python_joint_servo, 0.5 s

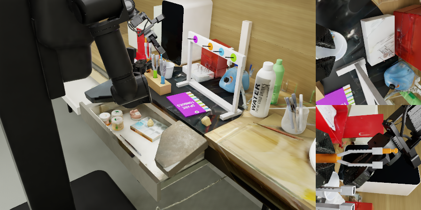R joints -14 -14 68 -86 -17 -11 -34, 423 151 115, 86 51 -7, 51 -86 -1, 18. L joints -48 44 -45 -84 78 61 -6, 534 137 111, 31 -60 -74, -46 -77 44, 16. Camera -380 -1075 737, 49 70 -52, 81 -58 -1
right.servo_j([-0.247, -0.244, 1.190, -1.507, -0.295, -0.191, -0.590])
right.gripper.move(0.018)
left.servo_j([-0.836, 0.775, -0.779, -1.465, 1.369, 1.064, -0.105])
left.gripper.move(0.016)

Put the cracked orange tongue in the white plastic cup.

right.servo_j([-0.279, -0.245, 1.240, -1.478, -0.324, -0.224, -0.618])
right.gripper.move(0.000)
left.servo_j([-0.845, 0.781, -0.764, -1.479, 1.396, 1.084, -0.085])
